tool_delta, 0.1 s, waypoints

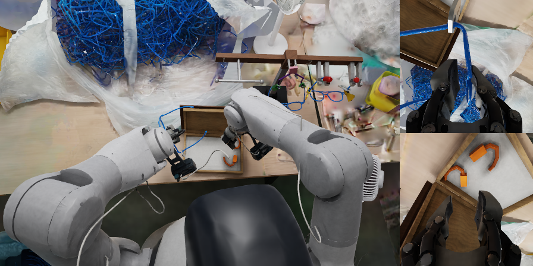R 116 1058 358, -3 100 -3, -76 -4 -65, 35. L -91 964 335, 10 90 43, -87 29 -39, 17. Camera 1144, 0 94 34, 100 0 0

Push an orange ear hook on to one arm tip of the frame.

R498499502502500500499 L500501500499501500483
